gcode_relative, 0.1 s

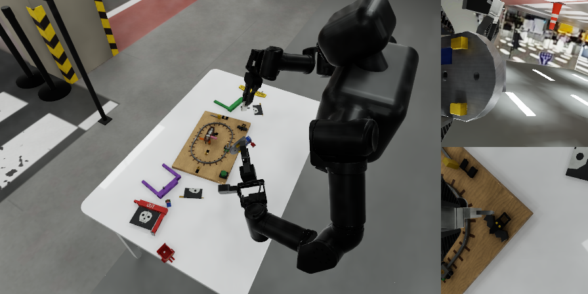R 448 -213 169, 9 23 -97, -78 62 7, 21. L 317 84 237, 57 -79 23, 8 33 94, 76. Camera 49 745 1082, 31 -55 -78, -87 -50 0

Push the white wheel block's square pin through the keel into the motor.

T1 G91 G1 X-4.0 Y11.5 Z8.6 A1.8 B-1.2 C0.4 S0.0
T2 G91 G1 X-0.4 Y-1.0 Z0.5 A-1.5 B2.4 C-0.4 S35.2
